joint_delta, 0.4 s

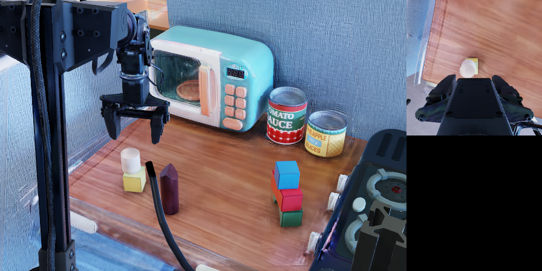R joints 24 15 10 1 65 2, 308 139 106, -3 1 -100, 37 -93 -2, 56. Camera -193 -265 541, 71 41 -57, 50 -87 0

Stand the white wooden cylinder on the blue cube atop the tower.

R525519522488450488500
